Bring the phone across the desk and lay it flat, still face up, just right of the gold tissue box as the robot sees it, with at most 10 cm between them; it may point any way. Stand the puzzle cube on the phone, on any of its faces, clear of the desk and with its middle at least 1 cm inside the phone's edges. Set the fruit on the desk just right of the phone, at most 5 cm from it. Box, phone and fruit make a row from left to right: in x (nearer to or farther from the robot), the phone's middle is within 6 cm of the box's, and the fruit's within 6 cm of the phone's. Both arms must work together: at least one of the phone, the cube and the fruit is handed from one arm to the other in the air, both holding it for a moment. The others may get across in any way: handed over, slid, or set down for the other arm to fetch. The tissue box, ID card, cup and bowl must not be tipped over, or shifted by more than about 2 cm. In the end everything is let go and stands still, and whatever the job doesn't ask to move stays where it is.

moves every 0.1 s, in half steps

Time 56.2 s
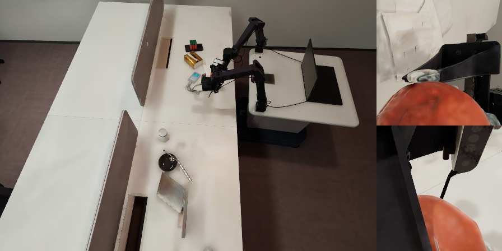C563 R548773486448517416419523554072 L550773493509550586504414550072

R500502500501500498460
R500504500501498498460
L500500500502500501517
L500500500502500501517
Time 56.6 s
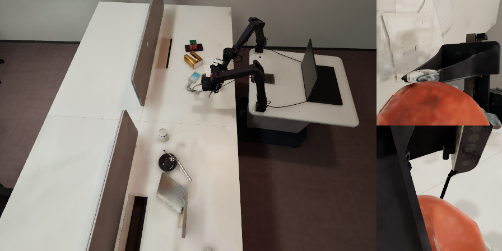C563 R548773486448518416420524554072 L550773493509550586504413550079

L500500500500500500514
hold
L501504498
L501504498
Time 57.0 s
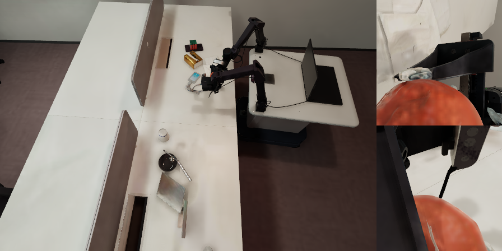C563 R548774487449518416420524554072 L550773493509549587505413549087

L501504498
R499500502 L497492478498494499500
R499500504 L494478456498488499500
R499502510502502501490 L494470443500484500500
R499502516 L496472444500484500500
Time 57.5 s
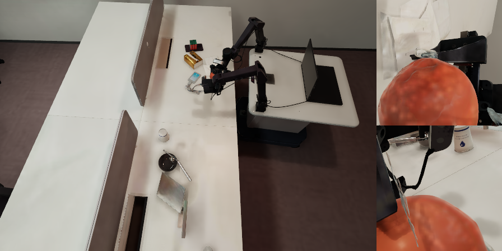C563 R548775487449519416420524555072 L549769485502550587500413550087

R496506543503506499490 L500480451500482500500
R491500567505508498490 L503486456500478500500
R490494566504508499490 L502490465501478498500
R490496566504508499490 L500494468501478498500
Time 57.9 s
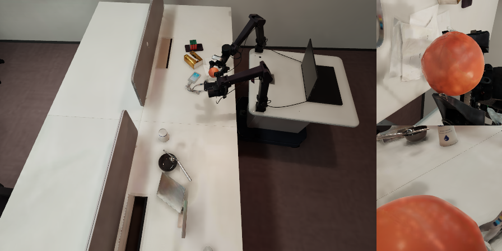C563 R546775499445522420423524559072 L550766477491551586493414550087

R493504569507508498490 L500496470503478499500
R491506573508510496490 L499494468502476501500
R491504575508510496490 L498496476502480501500
R490504577508510496490 L497496484502486501500
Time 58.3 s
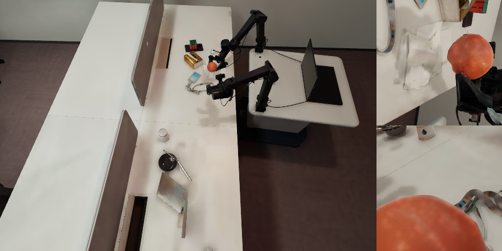C563 R543776513440527425428524566072 L550766472480551584487414549087

R493506574508508496490 L498498489503490499500
R493508574508508496490 L498498493503494499500
R493508574508508494490 L498498495
R493508574510508495490
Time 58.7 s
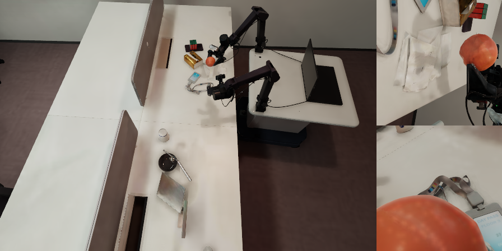C563 R541777528436532430434523571072 L550766471477551583485414549087

R493508574510508495490
R495510575508508494490
R495512575508508494490
R495510575508508494490
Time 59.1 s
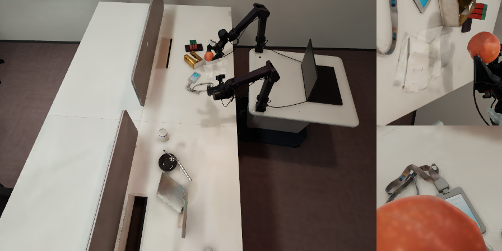C563 R539778542433537436439521576072 L550765471477551583485414549087

R493510574508508494490
R496510573508508494490
R496512573508508494490
R495512575508508494490
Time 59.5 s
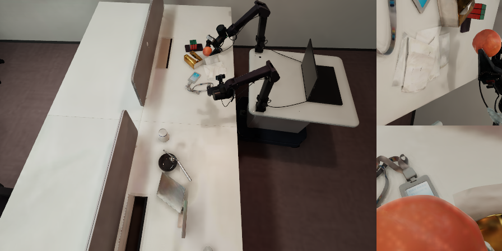C563 R537780557430542443445520581072 L550765471477550583485414548087

R496510573508506494490
R496510573508506494490
R494506572508506496490
R492504571508508496490
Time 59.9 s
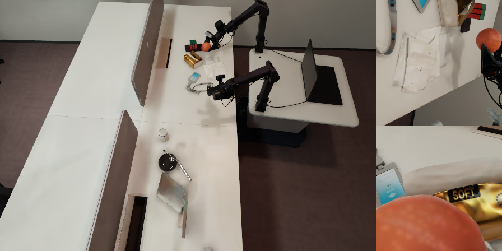C563 R535782572428547449451518586072 L550765471477550583485414548087

R492504571508508496490
R492504571508508496490
R493508569508506494490
R493512569506506494490
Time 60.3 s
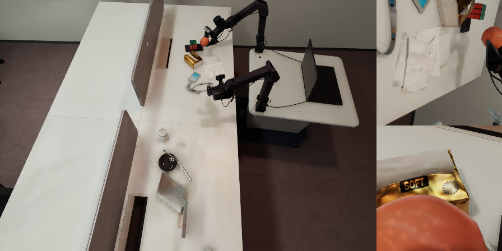C563 R532782587426551457457514589072 L550765471477550583485414548087

R493514569506506494490
R492514571506508494490
R492512571506506494490
R495512570507506492490
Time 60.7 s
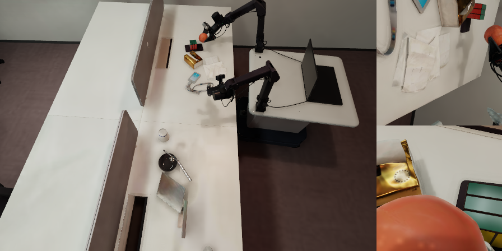C563 R530784602425555464464512593072 L550765471477550583485414548087

R495512570507506492490
R493512569506508494490
R493514569506508494490
R493514569506508494490
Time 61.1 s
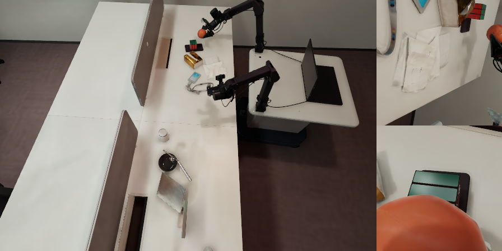C563 R528785616425559471470509595072 L550765471477550583485414548087

R490518571509508493490
R486522569509508493490
R489524562507508492490
R480536550507508492490
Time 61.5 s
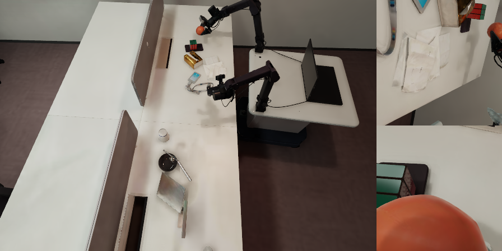C563 R524788629425562478476505597072 L550765471477550583485414548087

R472546537506508494490
R471548528506508494490
R479532518506506496490
R482522510504504499490
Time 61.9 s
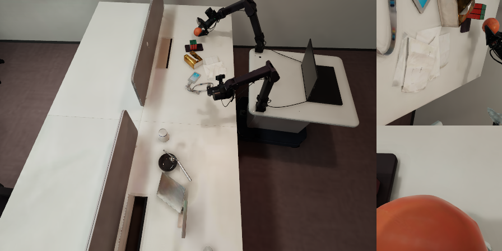C563 R520796635427566484481502598072 L550765471477550583485414548087

R482522504
R485526501503502499490
R489522500
R489514500
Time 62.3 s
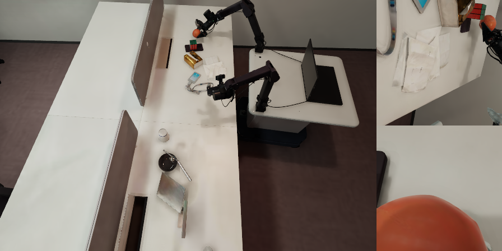C563 R518801635427566485481501598072 L550765471477550583485414548087

R491510501
R494512500
R492514497
R492514497
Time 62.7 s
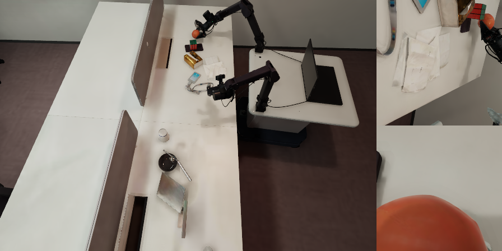C563 R516803636427566486481501598072 L550765471477550583485414548087

R494512498
R496506499
hold
hold
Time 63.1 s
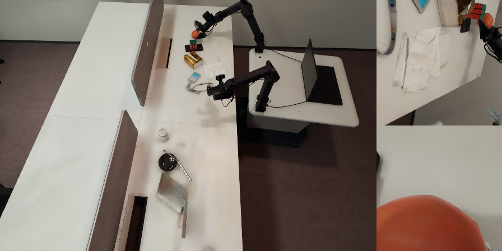C563 R516804636427566486481501598072 L550765471477550583485414548087

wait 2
R501506498
R501510498
R501516498
R503520499
